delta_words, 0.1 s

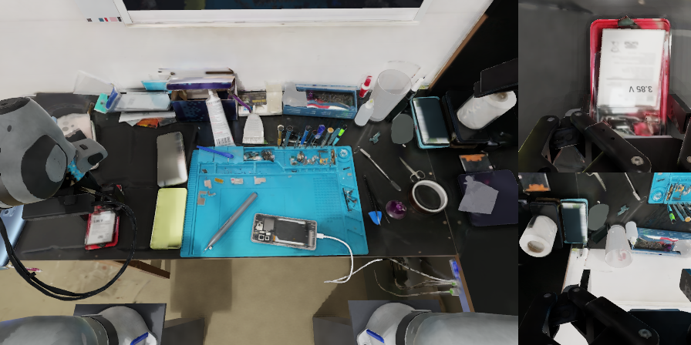R 357 322 279, 2 89 45, -100 3 -2, 88. L -398 702 204, 3 97 -26, -99 0 -13, 77. Camera 711, 0 91 42, 100 0 0

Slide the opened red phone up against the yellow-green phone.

L right 26 near 2 cw 2 close 15
